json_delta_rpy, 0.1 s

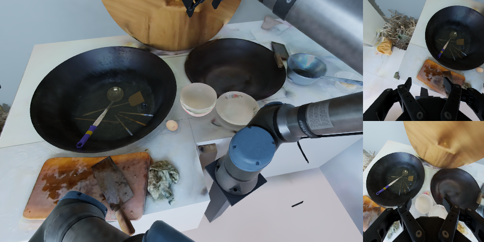R 374 -370 427, 47 -1 -88, 0 -100 1, 87. L 300 299 358, 29 -1 -96, 1 -100 1, 88. Camera -122 -1 716, 50 -30 -81, -52 -86 0

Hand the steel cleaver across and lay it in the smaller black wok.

{"left": {"position": {"x": -16.0, "y": -14.2, "z": -14.5}, "rotation": {"roll": -0.1, "pitch": 2.5, "yaw": 0.1}}}
